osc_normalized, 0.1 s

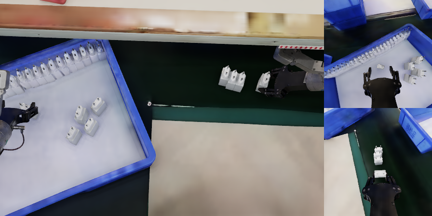R 549 -261 61, 20 64 -74, 95 -31 0, 36. L 435 401 129, 67 6 -74, -1 -100 -9, 70. Camera 120 17 1102, 32 1 -95, 3 -100 0

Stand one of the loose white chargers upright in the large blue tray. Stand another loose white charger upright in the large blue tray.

[-0.024, 0.083, 0.041, 0.010, -0.006, -0.011, 0.71, 0.000, 0.000, 0.000, 0.000, 0.000, 0.000, -1.00]
